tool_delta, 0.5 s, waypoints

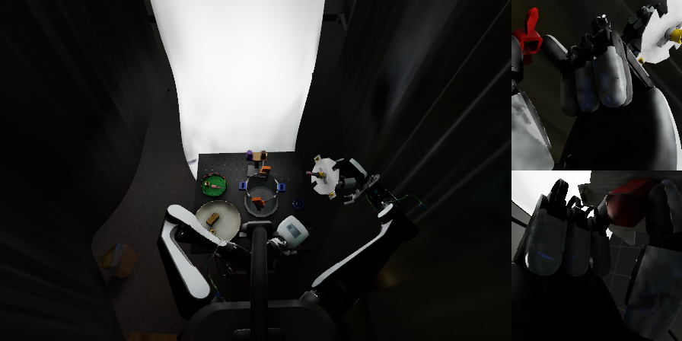R 284 918 567, -87 -44 -22, 22 4 -97, 26, tips 40 97 69, 43 48 76, 23 76 1, 39 72 -12, 53 71 -25. L 167 1038 365, 57 81 -13, 66 -35 67, 20, tips 34 -95 75, 36 -53 81, 15 -76 10, 30 -76 -4, 44 -76 -15. Camera 1157, 1 84 54, 100 -1 0

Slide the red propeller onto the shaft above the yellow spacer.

R516508517495500502474t500500500i500500500 L521515399475496527480t500500500m500500500r500500500
